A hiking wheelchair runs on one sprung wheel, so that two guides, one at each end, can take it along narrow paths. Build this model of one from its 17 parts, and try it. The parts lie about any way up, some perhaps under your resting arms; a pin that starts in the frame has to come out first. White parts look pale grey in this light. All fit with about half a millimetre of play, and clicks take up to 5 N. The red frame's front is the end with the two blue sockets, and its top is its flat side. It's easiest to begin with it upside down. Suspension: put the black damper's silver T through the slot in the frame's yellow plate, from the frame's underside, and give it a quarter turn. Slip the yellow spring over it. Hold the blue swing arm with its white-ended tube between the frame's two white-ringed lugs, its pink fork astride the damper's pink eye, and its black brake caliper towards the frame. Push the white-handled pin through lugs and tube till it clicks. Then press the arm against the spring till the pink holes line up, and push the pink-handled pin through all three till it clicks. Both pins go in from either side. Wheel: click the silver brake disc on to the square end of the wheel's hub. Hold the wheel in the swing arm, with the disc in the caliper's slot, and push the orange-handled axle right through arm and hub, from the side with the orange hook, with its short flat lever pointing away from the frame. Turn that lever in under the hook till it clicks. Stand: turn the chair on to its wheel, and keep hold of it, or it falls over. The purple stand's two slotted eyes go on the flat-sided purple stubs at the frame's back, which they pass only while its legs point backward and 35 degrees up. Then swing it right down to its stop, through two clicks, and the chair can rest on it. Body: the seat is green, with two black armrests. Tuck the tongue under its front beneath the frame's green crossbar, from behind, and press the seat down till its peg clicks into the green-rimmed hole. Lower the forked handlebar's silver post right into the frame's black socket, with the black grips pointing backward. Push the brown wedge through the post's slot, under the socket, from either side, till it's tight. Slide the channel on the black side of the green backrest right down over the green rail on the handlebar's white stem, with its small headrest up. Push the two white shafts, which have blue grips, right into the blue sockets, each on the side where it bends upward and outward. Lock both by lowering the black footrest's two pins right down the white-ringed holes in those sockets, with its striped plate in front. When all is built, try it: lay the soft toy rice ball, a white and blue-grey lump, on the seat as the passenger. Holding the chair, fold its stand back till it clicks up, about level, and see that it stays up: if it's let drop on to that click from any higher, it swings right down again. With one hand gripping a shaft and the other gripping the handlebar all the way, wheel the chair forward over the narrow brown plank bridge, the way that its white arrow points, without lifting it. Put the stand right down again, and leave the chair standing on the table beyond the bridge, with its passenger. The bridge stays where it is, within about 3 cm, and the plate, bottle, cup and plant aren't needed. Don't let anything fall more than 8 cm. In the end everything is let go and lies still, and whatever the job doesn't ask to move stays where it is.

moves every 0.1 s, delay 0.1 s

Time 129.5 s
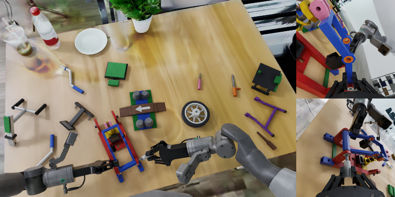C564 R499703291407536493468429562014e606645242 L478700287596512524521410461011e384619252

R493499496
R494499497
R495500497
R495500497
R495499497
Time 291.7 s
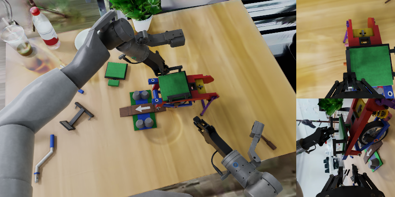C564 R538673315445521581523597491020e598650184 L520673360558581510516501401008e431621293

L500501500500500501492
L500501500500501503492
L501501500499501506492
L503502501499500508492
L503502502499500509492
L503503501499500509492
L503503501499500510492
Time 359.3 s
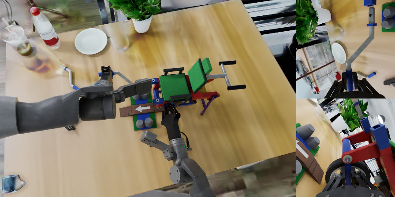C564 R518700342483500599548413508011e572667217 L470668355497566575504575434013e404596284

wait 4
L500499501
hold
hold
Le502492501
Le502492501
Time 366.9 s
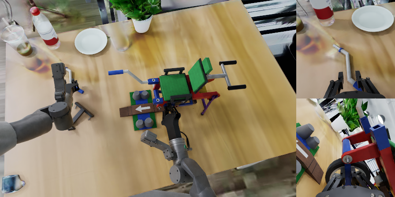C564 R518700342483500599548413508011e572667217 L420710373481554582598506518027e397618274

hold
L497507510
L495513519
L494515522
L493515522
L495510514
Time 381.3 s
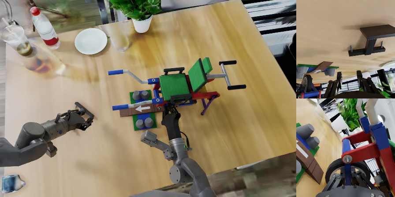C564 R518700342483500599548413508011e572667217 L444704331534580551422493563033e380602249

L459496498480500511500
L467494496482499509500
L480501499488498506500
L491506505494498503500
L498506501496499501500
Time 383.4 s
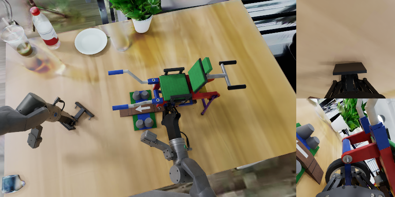C564 R518700342483500599548413508011e572667217 L429718331517596521422500563015e385604261

L499497500
L499494500
L500486501
L500479502
L500474503
L500472503
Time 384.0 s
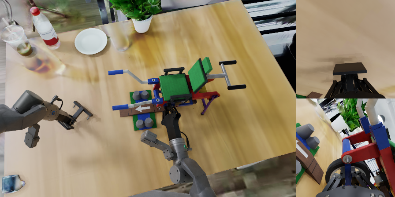C564 R518700342483500599548413508011e572667217 L429712331517597520422500563015e384603259

L501482504
L501493504
hold
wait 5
L502486498
L505473497
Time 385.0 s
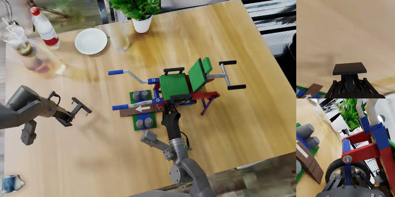C564 R518700342483500599548413508011e572667217 L429706331517596521422500563015e383601257

L514457499505506492490
L522446498509512485490
L523444499511512484490
L527444501511512484490
L531447503511513483490
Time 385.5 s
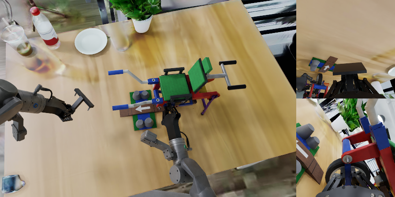C564 R518700342483500599548413508011e572667217 L438682329539588526434507575015e378599244

L534450506512514482490
L541465510513516480490
L546477515514518478490
L549502515511517480490
L548520516510515482490
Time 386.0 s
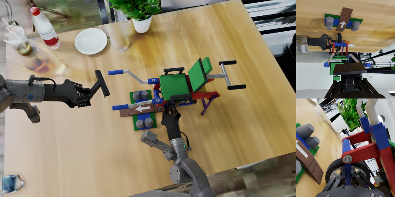C564 R518700342483500599548413508011e572667217 L458662333573563527460507591015e378598243

L544529513507512486490e519522547
L538531511505509490490e521528540
L536527509504507492490
L534524508502506493490
L532520508501503496490
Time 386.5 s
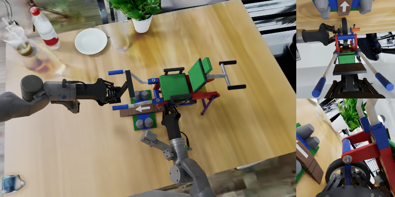C564 R518700342483500599548413508011e572667217 L482673340591538517482500598015e389608267

L529519507
L528515506
L527514505
L524512504
L521510503
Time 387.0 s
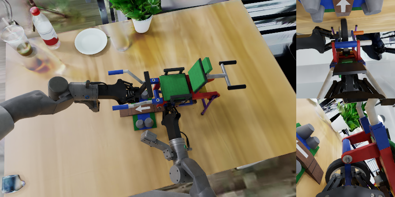C564 R518700342483500599548413508011e572667217 L496680343592536516483500599015e398614276

L516508502
L512506501
L505504500
L502502500
hold
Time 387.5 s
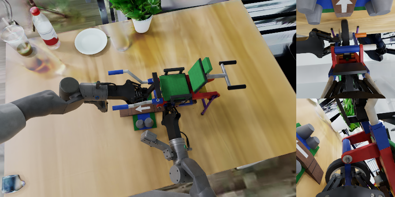C564 R518700342483500599548413508011e572667217 L503683344592536515484500599016e402617279

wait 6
L500502499
L499505499
L499505500
L499503500
hold
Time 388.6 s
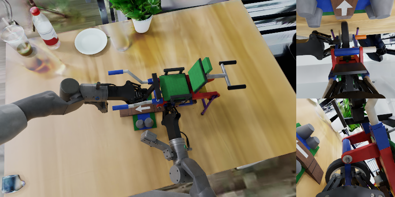C564 R518700342483500599548413508011e572667217 L502685344592536515483500599016e403618279

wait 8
L500502499
L500504499
L500506500
L500506501
L500505500
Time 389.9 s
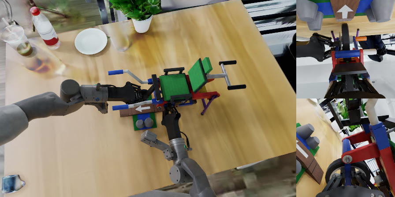C564 R518700342483500599548413508011e572667217 L502686344592536515484500599016e403618279

L499505500
L500503500
hold
hold
hold
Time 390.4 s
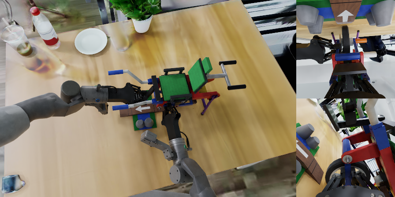C564 R518700342483500599548413508011e572667217 L502688344592536515484500599016e404619280

L500502500
L499505500
L499505500
L499504500
L500503500
L500504500
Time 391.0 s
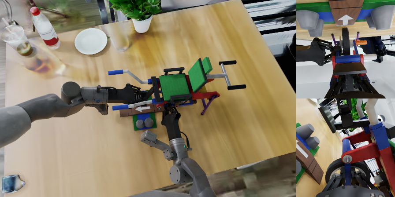C564 R518700342483500599548413508011e572667217 L502690344592536515484500599016e404620280

L500502500
hold
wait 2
L500500500500500500519
L500500500500500500519
L500500500500500500515
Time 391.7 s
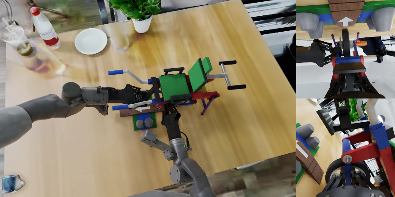C564 R518700342483500599548413508011e572667217 L502690344592536515484500599024e405620280

hold
hold
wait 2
L495499499
L491497498
L482493497
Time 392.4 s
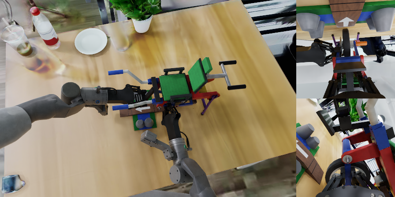C564 R518700342483500599548413508011e572667217 L501690344592536515484500599033e404620279

L477490496
L476490497
L479491497
L488494498
L496497500
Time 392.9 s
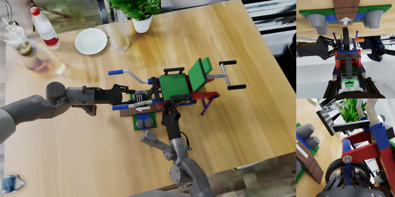C564 R518700342483500599548413508011e572667217 L491687342592536515484500599033e398617275

hold
hold
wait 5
L497498499493497502539
L494496499487495504539
L488494498481492505526
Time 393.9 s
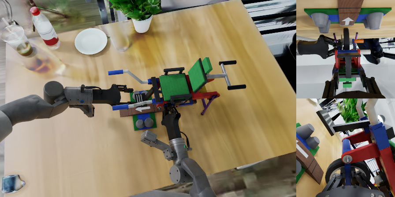C564 R518700342483500599548413508011e572667217 L489686342591539515481507598055e396615274

L484494496476489506507
L478495494476488507500
L476495493477488507500
L472498491478487507500
L470499490479486507500
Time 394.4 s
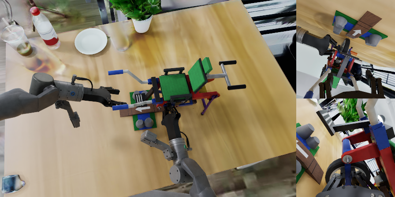C564 R518700342483500599548413508011e572667217 L479685339581557513458543580071e390607269

L466501488479484508500
L464502486479483508500
L460503482479482508500
L457504480479481509500
L456504478481480509500
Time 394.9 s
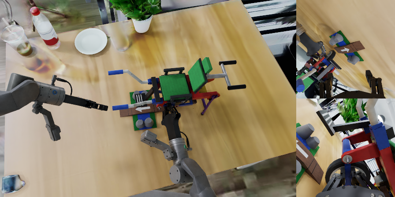C564 R518700342483500599548413508011e572667217 L459687332567574510429559540071e384602259

L456505476482479509500
L454507473482478510500
L454508470483478510500
L455508468484477510500
L455509467485476510500
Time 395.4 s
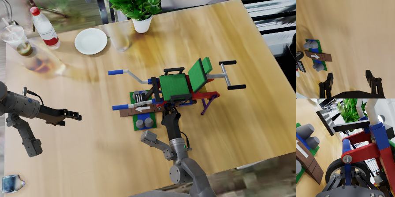C564 R518700342483500599548413508011e572667217 L435690318548588507413548487071e378600244

L456509466487476511500
L457510465487475511500
L461509464489474511500
L462510463490474511500
L465510463491474511500e501487476
